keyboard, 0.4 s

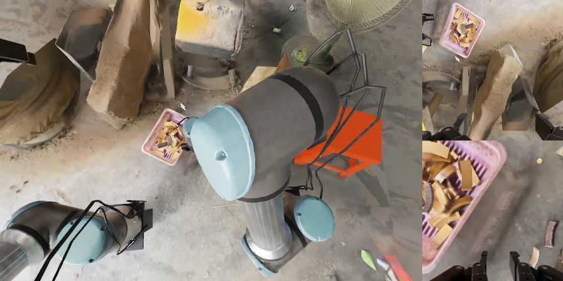R -34 897 226, 1 100 0, 99 -1 14, 32. L -391 327 263, -3 87 50, -100 2 -8, 88. Camera 566, 4 96 29, 100 -4 0

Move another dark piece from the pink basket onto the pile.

R> a74 f29 w30 k3 e1 l9 x1
